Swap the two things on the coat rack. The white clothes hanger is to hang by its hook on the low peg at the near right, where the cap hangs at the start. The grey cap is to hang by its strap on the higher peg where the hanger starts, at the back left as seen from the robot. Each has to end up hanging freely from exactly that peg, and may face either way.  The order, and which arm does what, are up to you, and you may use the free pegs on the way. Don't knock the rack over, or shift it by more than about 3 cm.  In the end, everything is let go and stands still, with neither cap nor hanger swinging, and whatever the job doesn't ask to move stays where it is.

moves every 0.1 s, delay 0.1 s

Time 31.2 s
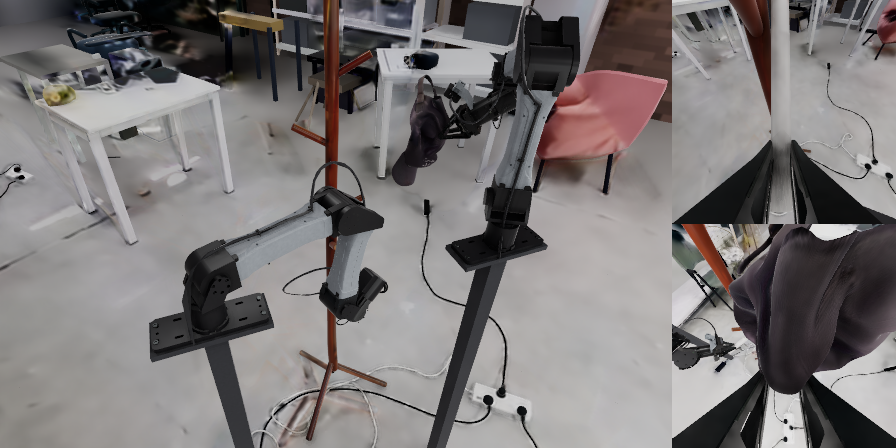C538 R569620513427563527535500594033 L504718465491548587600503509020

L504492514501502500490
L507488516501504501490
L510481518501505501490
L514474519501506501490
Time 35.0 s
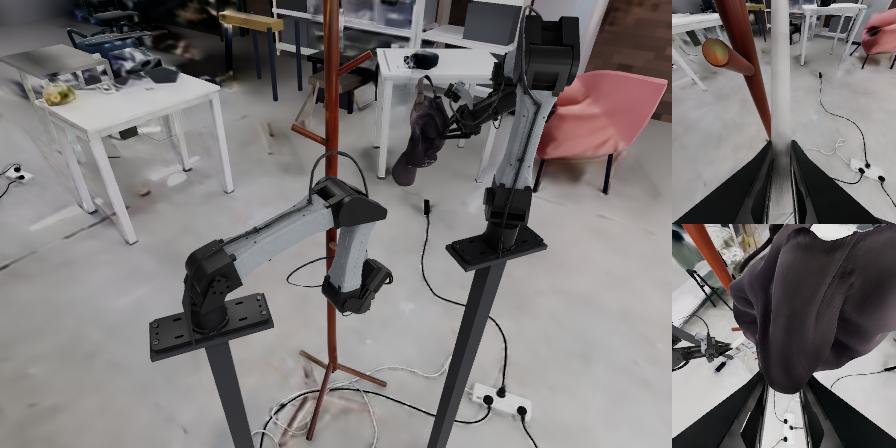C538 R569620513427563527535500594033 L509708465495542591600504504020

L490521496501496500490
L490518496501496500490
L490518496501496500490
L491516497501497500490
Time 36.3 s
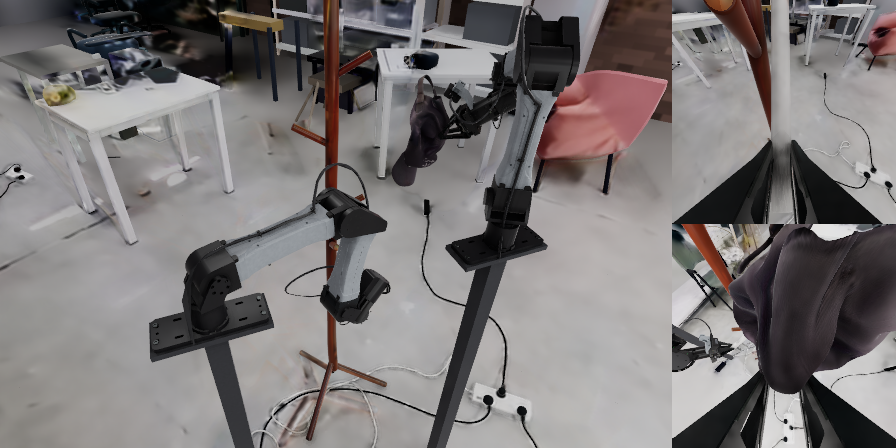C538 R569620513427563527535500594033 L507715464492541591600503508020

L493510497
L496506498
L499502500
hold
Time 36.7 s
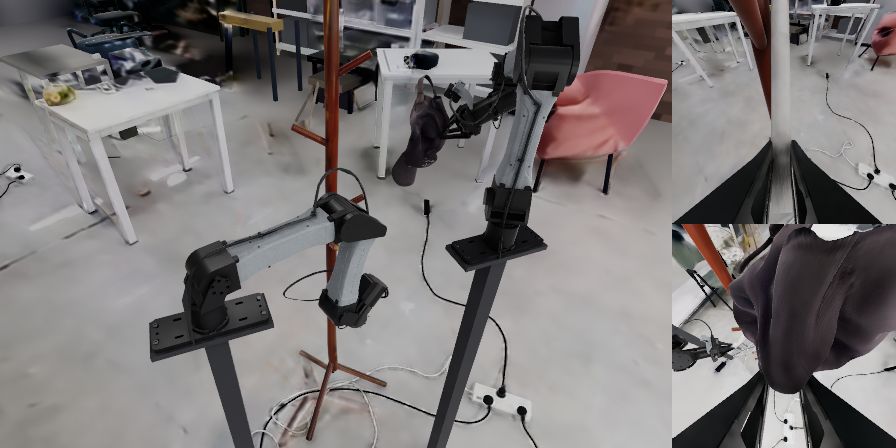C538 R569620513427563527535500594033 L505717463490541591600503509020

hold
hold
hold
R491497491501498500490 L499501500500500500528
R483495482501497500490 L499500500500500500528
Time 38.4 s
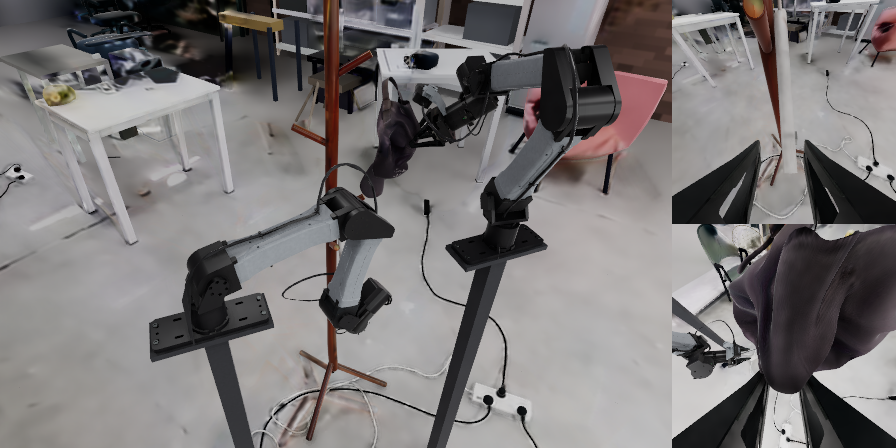C538 R543612483423561518517492598033 L505711454490542590600505508046

R479508472499497500490 L505462485501501499500
R474508465500495500490 L506454482501502499500
R481507474 L507462487
R482510476499499499490 L506460488501502498500
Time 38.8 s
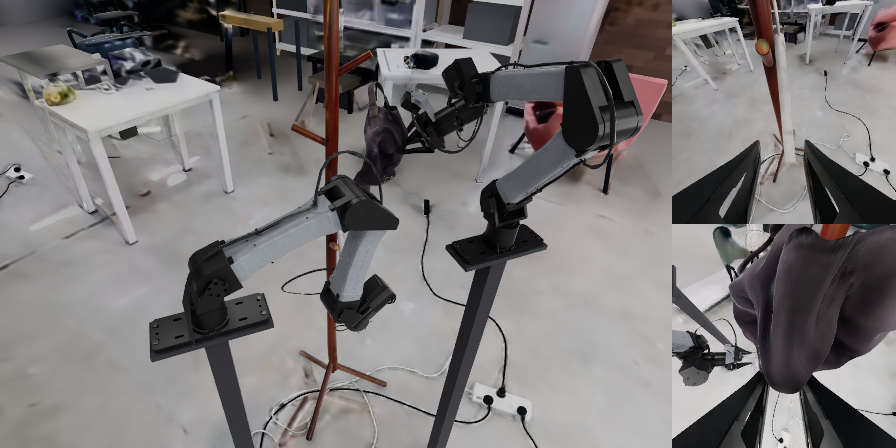C538 R534611474421560513509490599033 L506701448492542591600507506046

R478514477500498499490 L502459487500503500500
R474515472500496500490 L502452485500504501500
R482514480 L504460489500503499500
R482514481500500499490 L503460490500503499518
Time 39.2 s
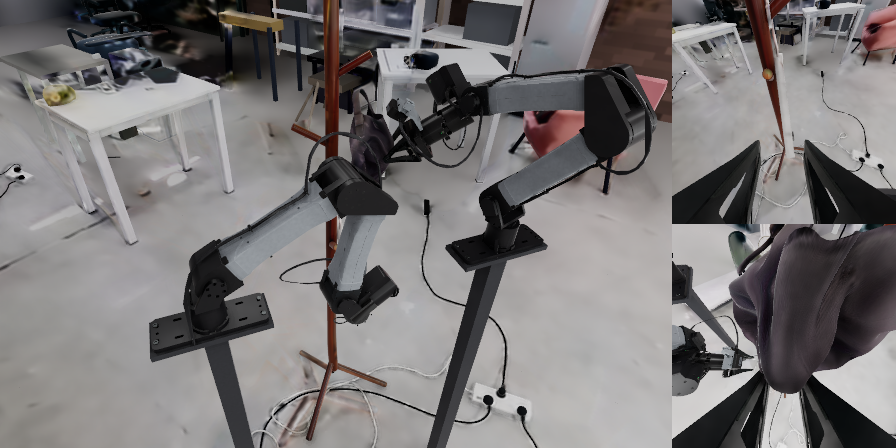C538 R525613465419558508501488599033 L507689444494542591600508502046

R477514480502499501490 L499459489500504500518
R473516475502498501490 L498453487500505500509
R482517482500501499490 L500461490500504500500
R494516493499504497490 L499462490500504501500
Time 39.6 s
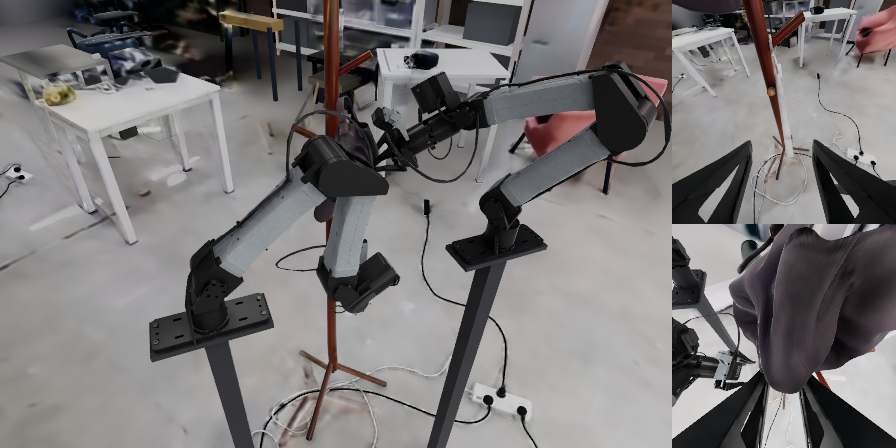C538 R516615457416554503494485599033 L506677442497542591600508500064

R501512502500505497490 L496460490500505502500
R502508504501504498490 L495454489501506502500
R502507502 L498462492501506501500
R502506501 L496464491500506502500
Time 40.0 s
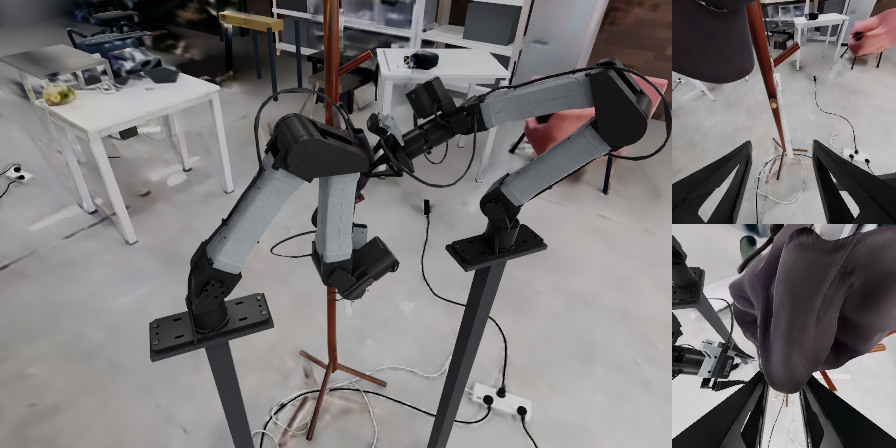C538 R516616457417556505497486599033 L506664440501541591600507496064

R502506501 L492463490500507504500
R502505500 L493456490500508503500
R501503500 L496465492500507502500
L494468492500508502500
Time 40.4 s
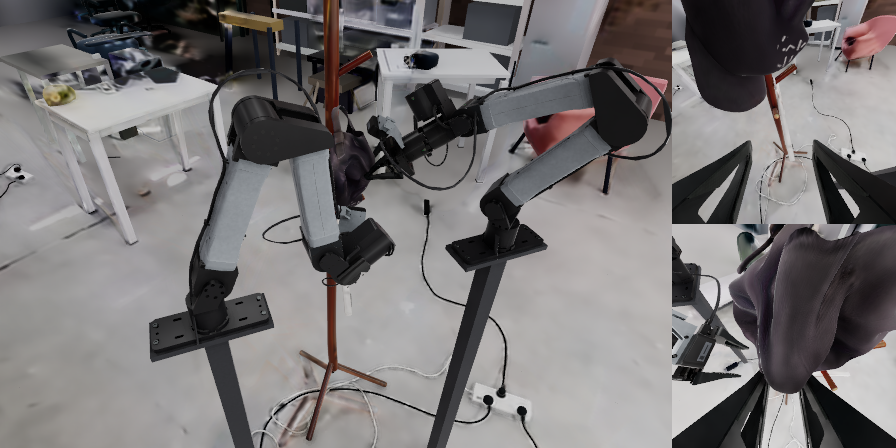C538 R516618457418557507498486599033 L504651438504539592599509492064

L492468490499509503500
L490461490500510503500
L495469492500508502500
L493471492500509503500
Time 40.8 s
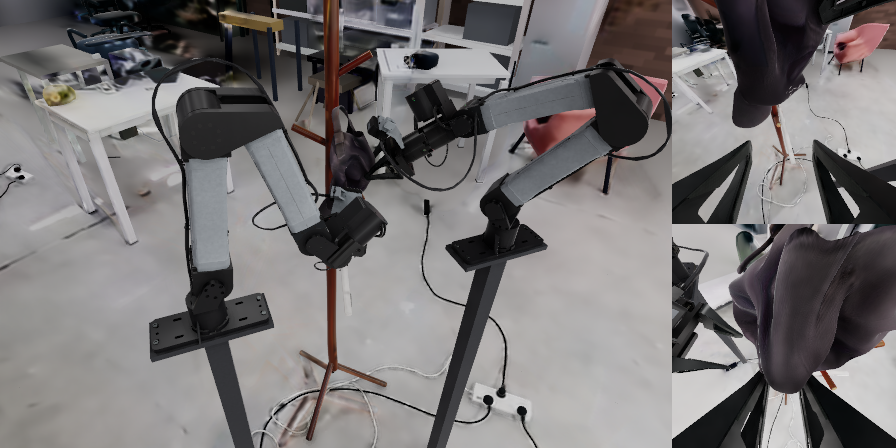C538 R516618458418557507498485599033 L502639437509537592599508487064

L490472492499511505500
L490466492500512503500
L493473494500511502500
L492482495499511504500
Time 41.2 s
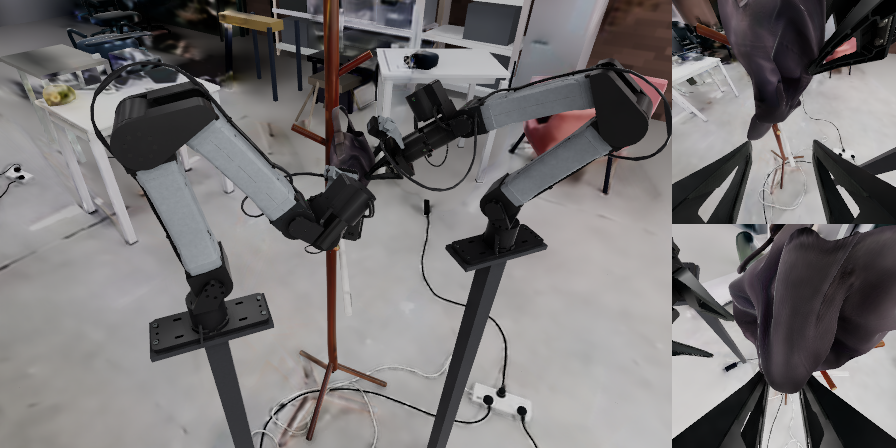C538 R516618458418557507498485599033 L501627435517535592597508479064

L491489495498511506500
L492491495498510505500
L494493495499510504500
L495497496499509504500
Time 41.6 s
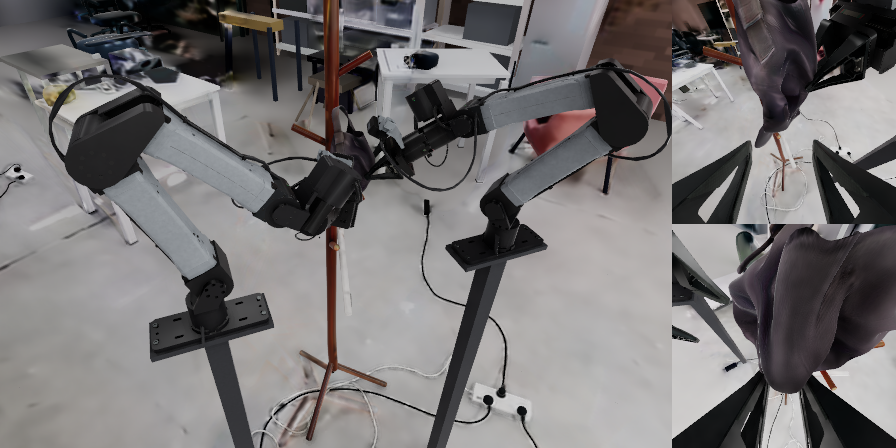C538 R516618458418557507498485599033 L499620435523536591596510472064

L495499496498508504500
L495501496498507504500
L496500496498507503500
L496498496499507503500
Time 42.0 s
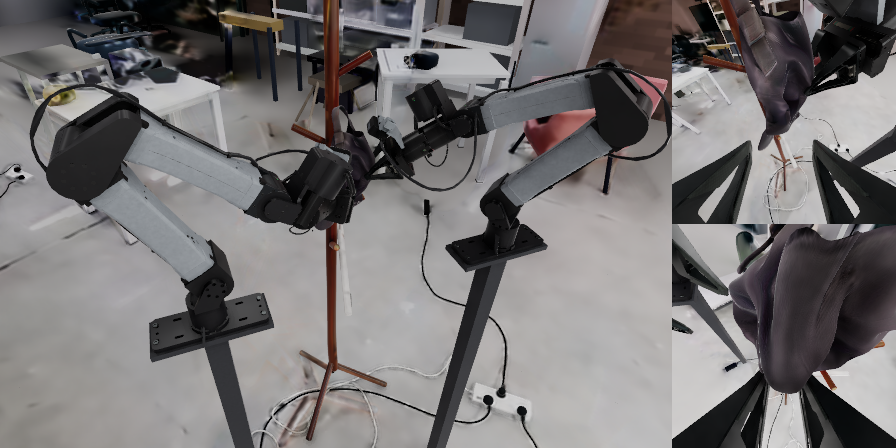C538 R516618458418557507498485599033 L498618435526536589594511468064

L497499496499506503500
L498502496499505502500
L499504497499504502500
L498504497499504502500
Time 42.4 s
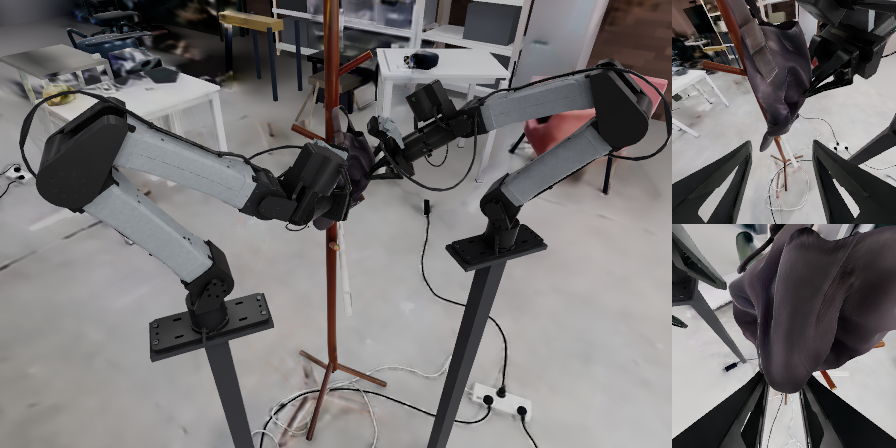C538 R516618458418557507498485599033 L497617434528536589593512465064

L498504498499503501500
L498504497499503501500
L498506497498502502500
L498505498
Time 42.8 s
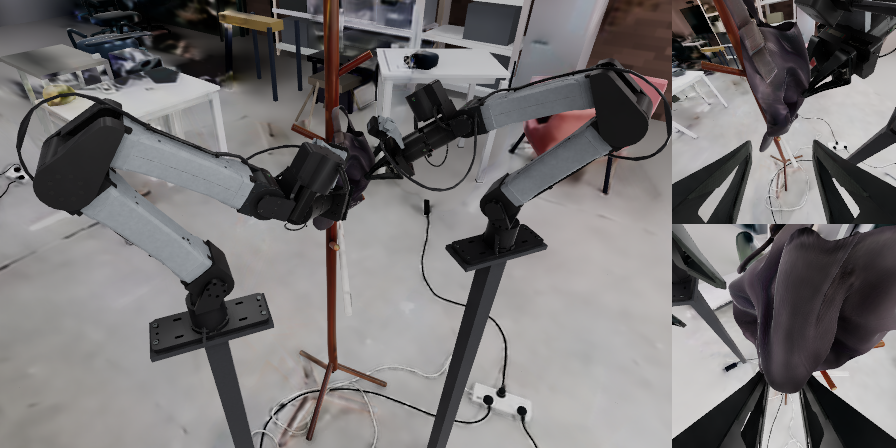C538 R516618458418557507498485599033 L497617434530537588592513463064

L499503499
hold
hold
hold
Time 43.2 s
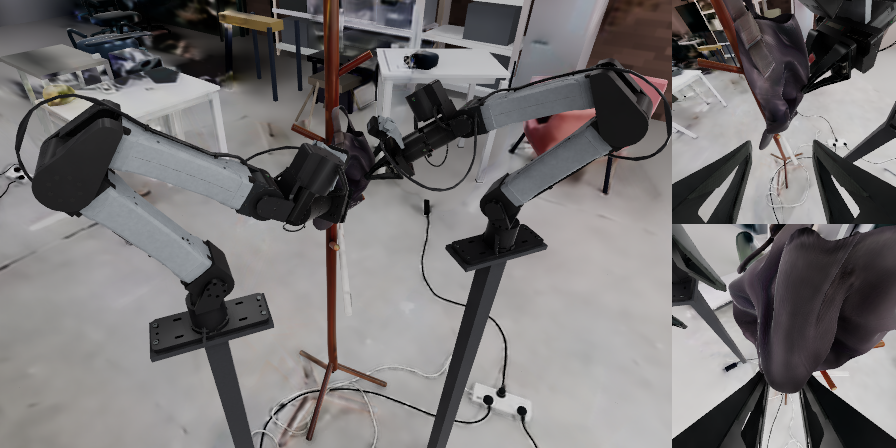C538 R516618458418557507498485599033 L497618434530538587592513463064

hold
L500503508501500500500
L500506515502500500500
L503512523502501502500
L505518525501502504500
L505517519500503505500
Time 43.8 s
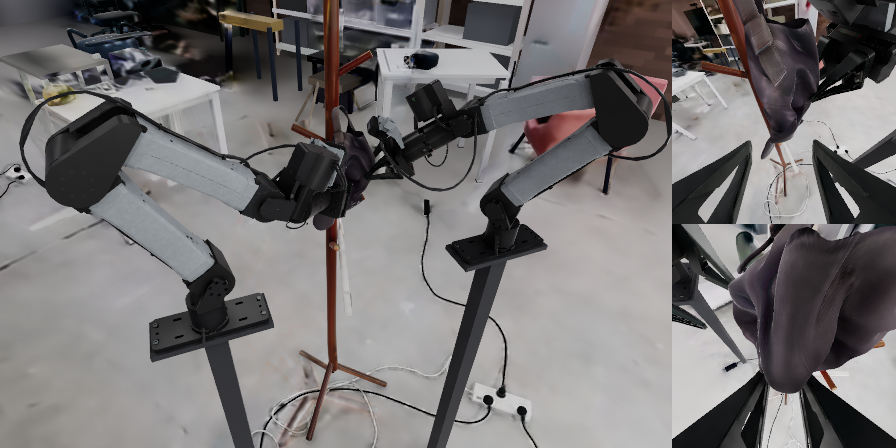C538 R516618458418557507498485599033 L497619441529534590593511466064

L506516515500503505500
L508512513500503503500
L507512513499503503500
L507509511499502502500
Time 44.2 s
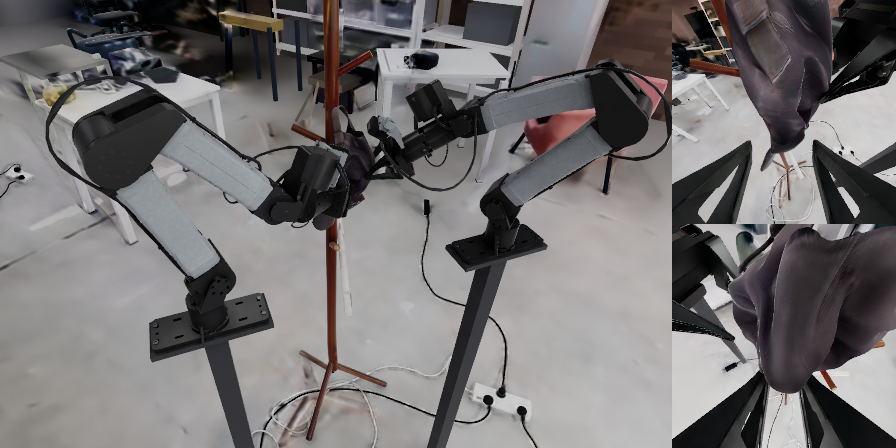C538 R516618458418557507498485599033 L497623446529535589592515465064

L507503508
L508501508
L508498510
L509499511
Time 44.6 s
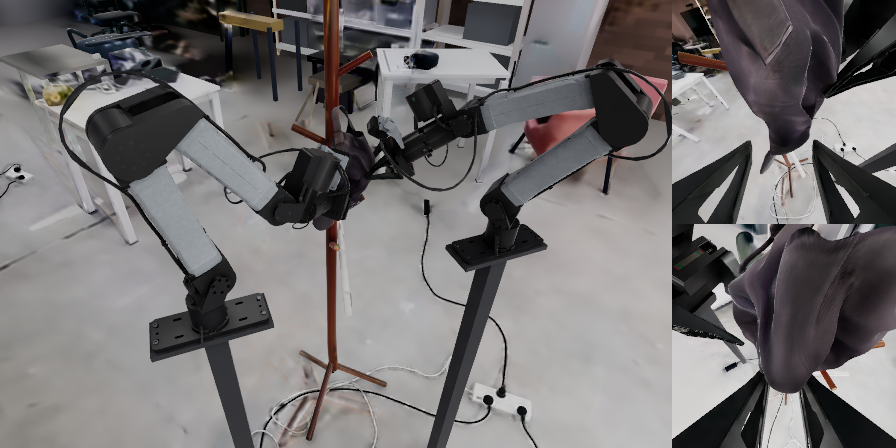C538 R516618458418557507498485599033 L497626448528536589592516464064

L510497512
L511495512
L511492510502501497500
L511490508502501497500
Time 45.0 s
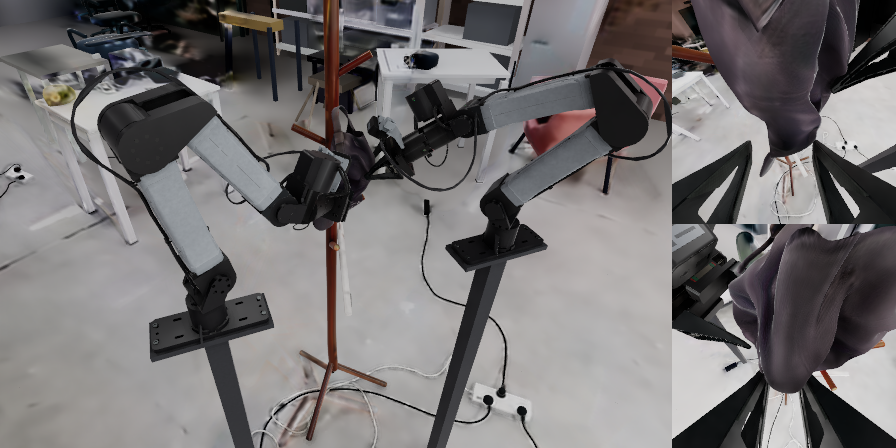C538 R516618458418557507498485599033 L498628449528538588592516464064

L510490507502501497495
L510490507502501497495
L510490507502501498490
L509490507502501498490
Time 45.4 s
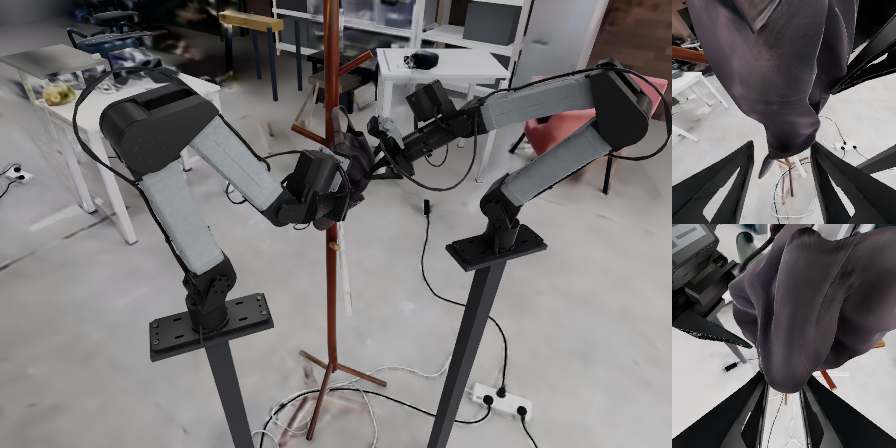C538 R516618458418557507498485599033 L498628450529537588592516463056

L507491505502500498490
L504494503501500498490
L502496503501499499490
L500496503501499499490
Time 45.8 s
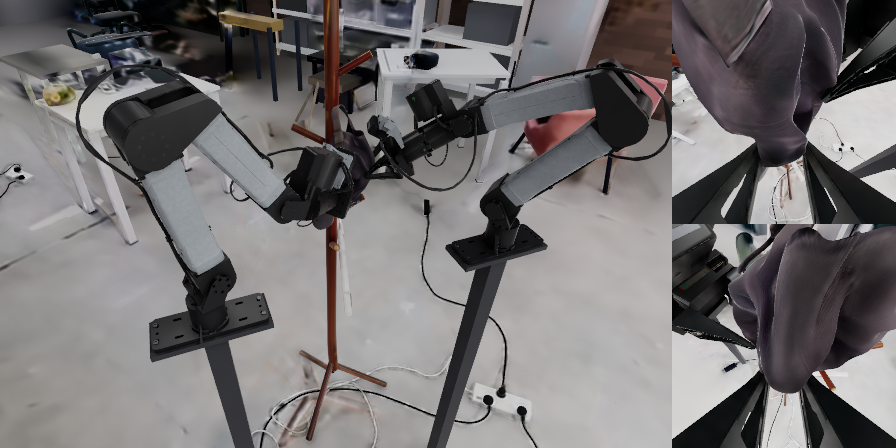C538 R516617458418556508499484599033 L500627451531537588591515462043

L499496502501498499490
L500496502501499499490
L500496502501499499490
L500496502501499499495
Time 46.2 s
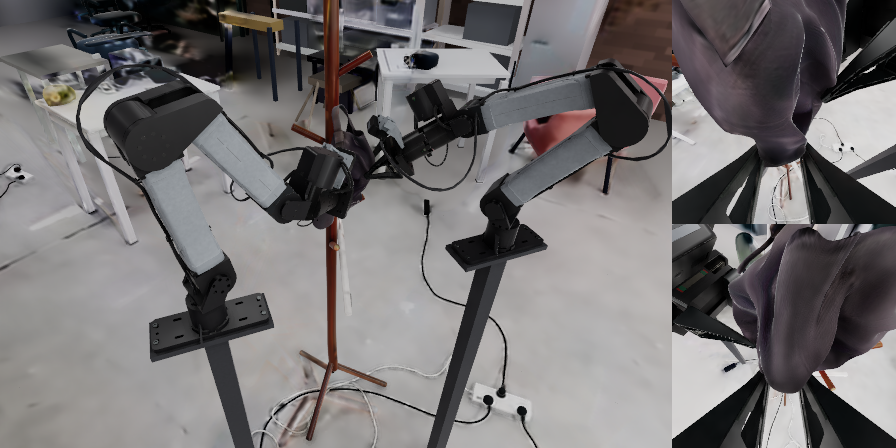C538 R516617458418556508499484599032 L500627451531537588591515462039

L500496502501499499495
L500496502501499499495
L500496502501499499505
L500497502
L500497502
L500497502
L500497502
L500497501
L500497501
R500501499499500500528 L500497501
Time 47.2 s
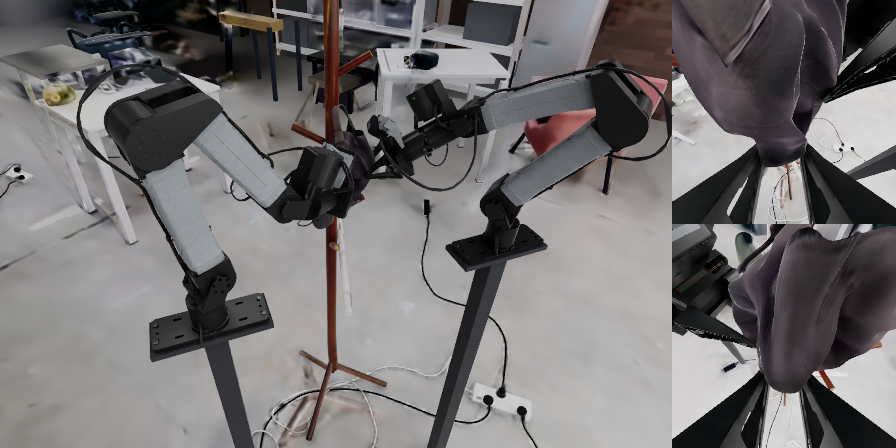C538 R516617458418556508499484599032 L500627451531537588591515462039

R500501499499500500528 L500497501
R500501499499500500516
L498509495498501502500
L498509495498501502500
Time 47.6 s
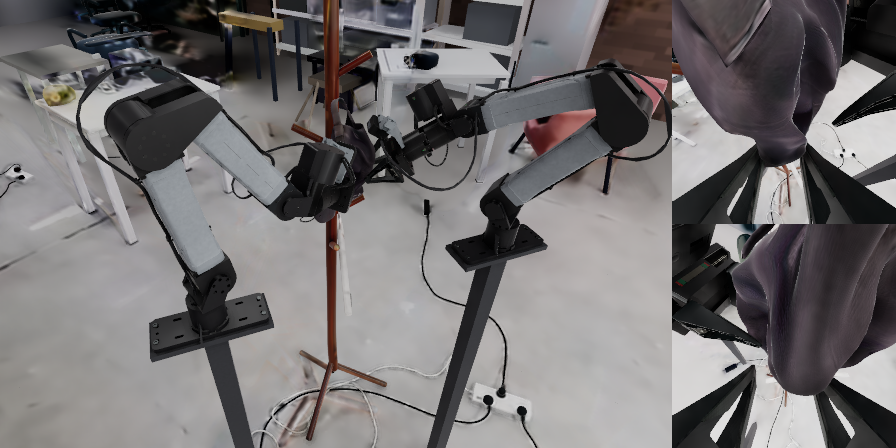C538 R516617457417556507498485599060 L501624452530533589592514464039

L498509496
R506498501 L498508496
R511495501 L498508496
R521487504500502501500 L483512499498498504500
R526478507501502504500 L468516503499495506500
R525472515502505508500 L457518505499493507500
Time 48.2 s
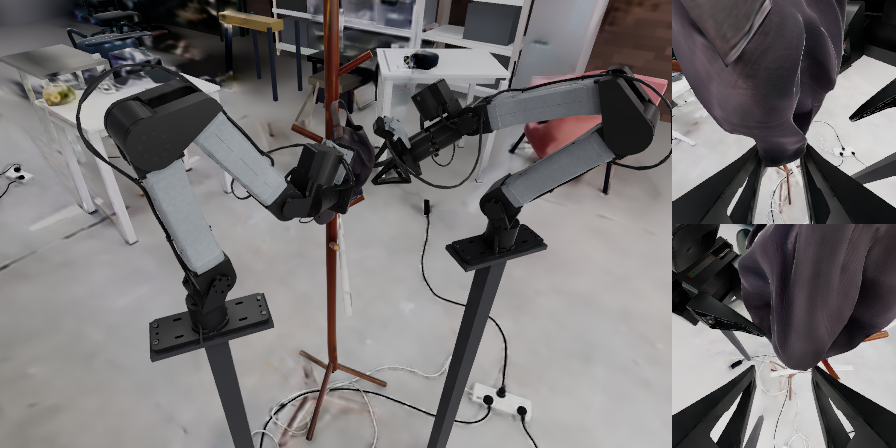C538 R523617457419559506501491600060 L497627453527536590593515466039

R521470522503507510500 L457514505500493507500
R520470525502508510500 L458511505501494507500
R513476518503505507500 L472508502501498506500
R509475520504505509500 L473509502500498506500
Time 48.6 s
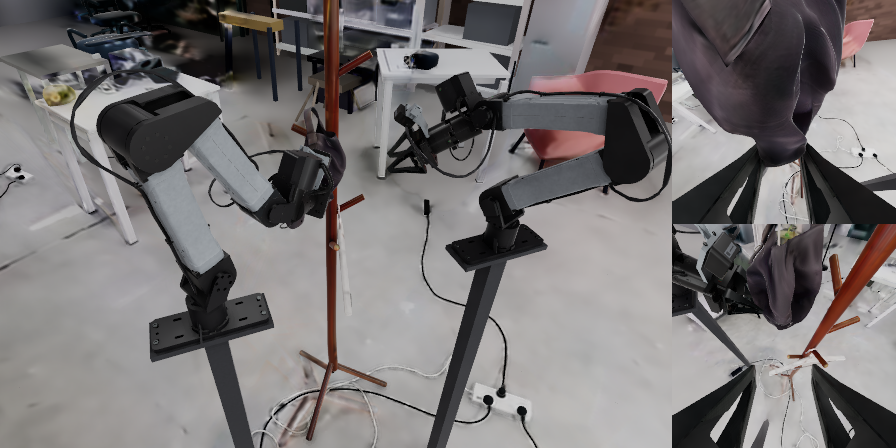C538 R531613463417554513512495599060 L482631456514536592595521477039

R508474524504508510500 L471509503499498507500
R511474530503511510500 L463510505499496508500
R508478524503508508500 L473508503499499506500
R507480525501509508500 L475507506499499507500
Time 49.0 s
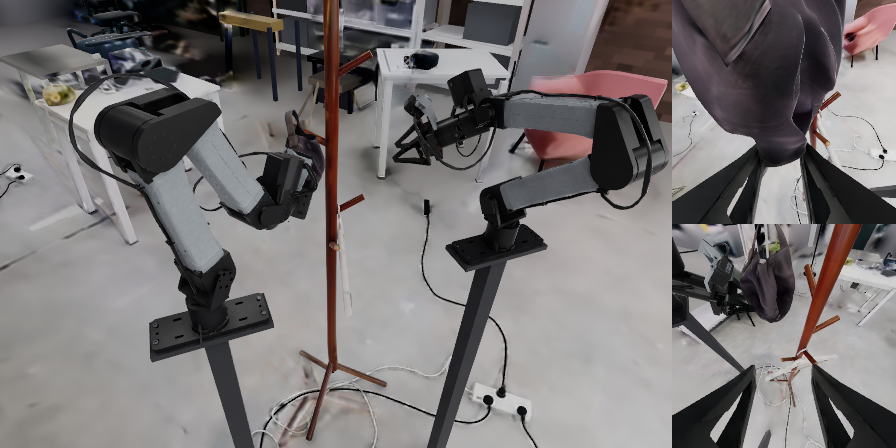C538 R534610469414547520521497598060 L470633459503537593595527486039

R508481528500511509500 L473507509499499508500
R510483532498513509500 L467509512498497510500
R508487524498511507500 L477513507496499509500
R505492514498506504500 L481510512496500509500
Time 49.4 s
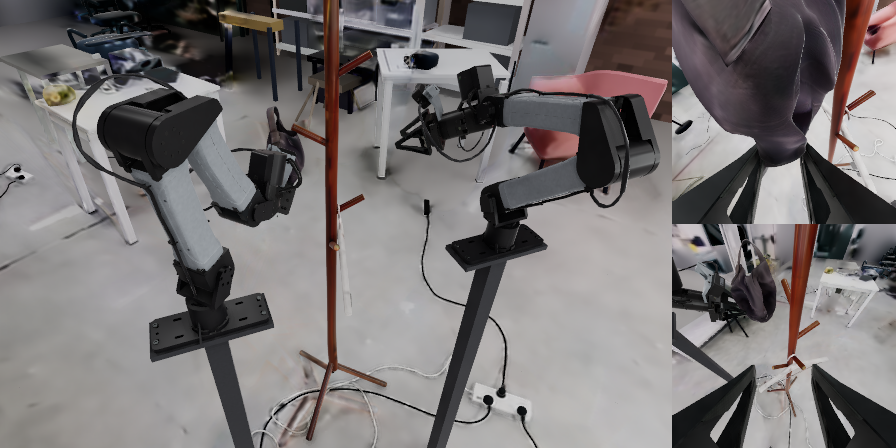C538 R536606477413540529532500595060 L459633463492536593594534495039

R503494508500504502500 L480505520497500510500
R503495507501503501500 L476501529498498511500
R502495507502503500500 L487495526501501508500
R502495507503503500500 L493495527501501508500
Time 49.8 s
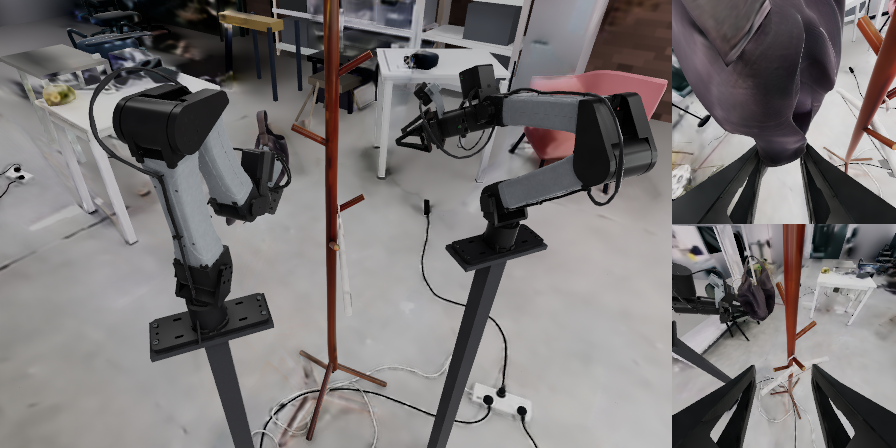C538 R536605477413540529533503595060 L449635469483537591591542500039

R503495508503503500500 L496498526500501509500
R503496507503503500500 L496498528499500509500
R502497505502502500500 L495496524500500509500
R501497504 L496496518500500507500
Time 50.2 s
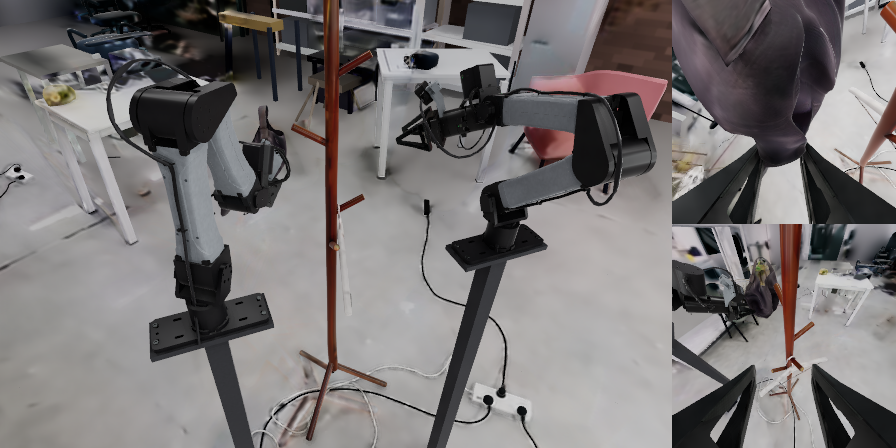C538 R537605478413539530534502594060 L447635476479536591587549501039

R501498503 L501500512500500506500
R501498503 L506502511500501504500
R500498502 L508503510500501503500
R500498501 L510502509500501503500
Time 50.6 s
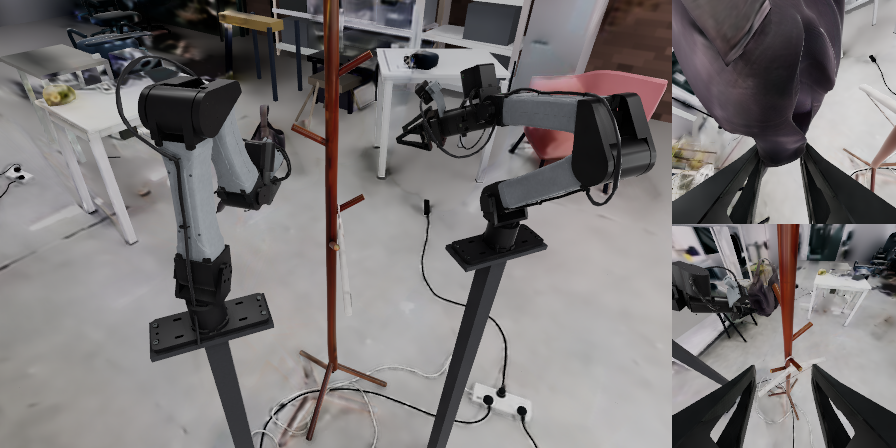C538 R537605479413539531535502594060 L446636478475536590585553502039

R500498501 L513501509501502503500
R500498500 L513501510501502503500
R499498500 L511502509
R499498500 L509500507
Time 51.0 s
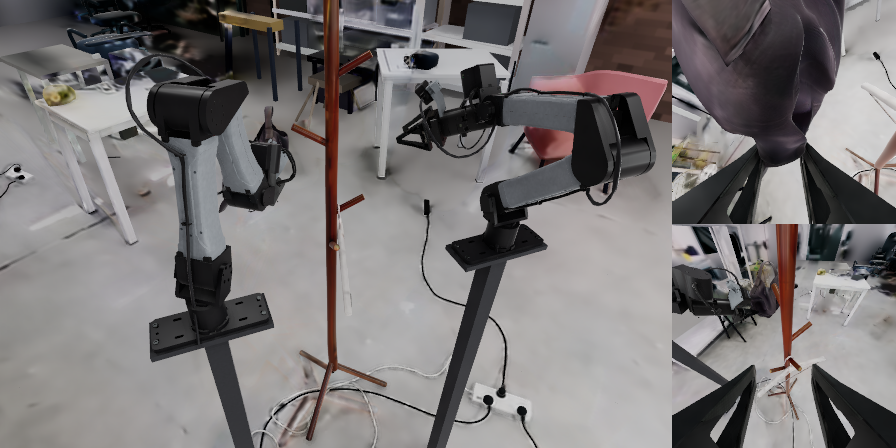C538 R537605479413539531535502594060 L448638479473535590583555503039

R500498500 L508498506
L508497505
R499498500 L508498506
L508498505
